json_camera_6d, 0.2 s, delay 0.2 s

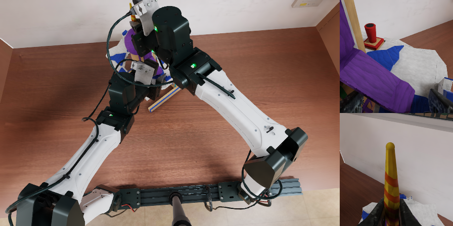R -96 -248 506, -61 -65 45, 78 -59 21, 11. L -48 -140 630, 47 -68 56, 87 46 -17, 58. Camera 786, 0 -32 -95
{"right": {"position": [-0.096, -0.248, 0.506], "rotation": [-0.132, -0.477, -0.869, 0.778, -0.593, 0.208], "gripper": 0.011}, "left": {"position": [-0.048, -0.140, 0.630], "rotation": [0.146, -0.568, -0.810, 0.872, 0.460, -0.166], "gripper": 0.058}}

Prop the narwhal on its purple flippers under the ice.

{"right": {"position": [-0.098, -0.248, 0.509], "rotation": [-0.134, -0.485, -0.864, 0.776, -0.594, 0.212], "gripper": 0.000}, "left": {"position": [-0.051, -0.140, 0.628], "rotation": [0.146, -0.567, -0.811, 0.877, 0.454, -0.160], "gripper": 0.058}}
